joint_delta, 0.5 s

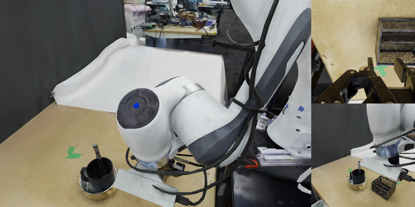R joints 51 26 -12 -127 -12 138 143, 401 262 128, -4 -34 -94, 100 -9 -1, 39. Camera 324 585 622, 23 -77 -59, -96 -29 0

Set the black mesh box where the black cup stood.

R506482494484490500503501
